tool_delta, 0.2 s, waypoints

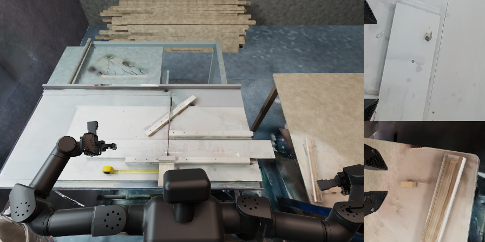R 859 1088 308, 45 89 3, -8 1 100, 35. L -438 1026 500, -7 94 34, 98 0 20, 108. Camera 1191, 0 83 56, 100 0 0

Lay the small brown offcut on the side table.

R498502486499500500501 L500500500500500501500
